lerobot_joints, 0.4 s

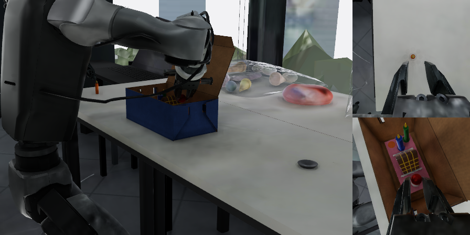R joints -67 -64 53 -21 62 52 24, 278 -56 82, 21 59 -78, 94 -34 0, 19. L joints -30 100 -55 27 -86 22 -33, 256 413 59, 53 -5 -84, -7 -100 1, 28. Camera -313 -909 326, 54 80 -27, 83 -56 0
{"right_j1.pos": -66.6, "right_j2.pos": -64.2, "right_j3.pos": 53.2, "right_j4.pos": -20.8, "right_j5.pos": 62.2, "right_j6.pos": 52.1, "right_j7.pos": 24.4, "right_grip.pos": 22, "left_j1.pos": -30.5, "left_j2.pos": 99.6, "left_j3.pos": -55.0, "left_j4.pos": 27.3, "left_j5.pos": -86.5, "left_j6.pos": 21.5, "left_j7.pos": -33.0, "left_grip.pos": 33}

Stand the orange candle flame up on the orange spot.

{"right_j1.pos": -64.3, "right_j2.pos": -63.1, "right_j3.pos": 55.1, "right_j4.pos": -18.7, "right_j5.pos": 58.7, "right_j6.pos": 49.0, "right_j7.pos": 25.0, "right_grip.pos": 6, "left_j1.pos": -34.8, "left_j2.pos": 90.4, "left_j3.pos": -56.1, "left_j4.pos": 41.3, "left_j5.pos": -72.7, "left_j6.pos": 16.0, "left_j7.pos": -44.9, "left_grip.pos": 34}
